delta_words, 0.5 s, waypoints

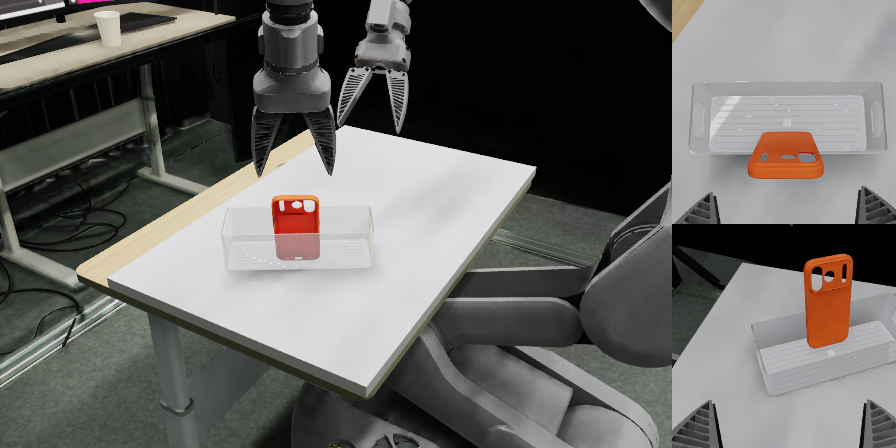R 60 441 1128, -20 71 -68, -96 -1 27, 97. L -63 416 886, -2 97 22, 100 1 6, 94. Camera 630, 0 50 86, 100 0 0

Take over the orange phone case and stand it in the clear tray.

R right 0 tipaway 0 open 1 L right 1 up 1 away 2 tipaway 0 open 2
